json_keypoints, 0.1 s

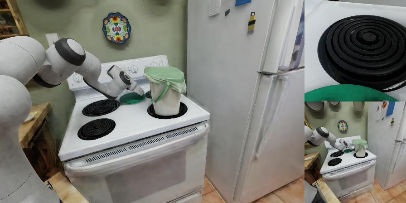R 786 271 30, 59 -26 -76, -40 -92 0, 29. Camera 33 -436 438, 70 57 -43, 59 -80 -9
{"arm": {"points": [714.7, 301.5, 121.6, 795.7, 293.6, 30.0, 776.1, 248.2, 30.0]}}

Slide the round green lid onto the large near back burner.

{"arm": {"points": [684.2, 307.4, 114.8, 765.1, 298.0, 23.0, 743.6, 251.8, 23.0]}}
